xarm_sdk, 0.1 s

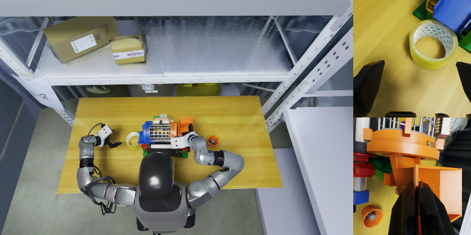R 279 -91 255, 57 30 -77, 77 14 62, 3. L 312 265 124, 44 -61 -66, -81 -59 0, 80. Camera -82 -38 1116, 46 -2 -89, 0 -100 2
right.set_servo_cartesian([278.8, -91.0, 255.0, 140.8, -8.4, 107.4])
right.set_gripper_position(30)
left.set_servo_cartesian([311.8, 264.8, 124.1, 179.7, -48.7, -53.7])
left.set_gripper_position(833)

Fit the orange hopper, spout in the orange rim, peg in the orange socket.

right.set_servo_cartesian([281.5, -84.0, 252.8, 140.1, -9.2, 107.0])
right.set_gripper_position(0)
left.set_servo_cartesian([311.8, 264.7, 124.0, 179.6, -48.8, -53.6])
left.set_gripper_position(834)
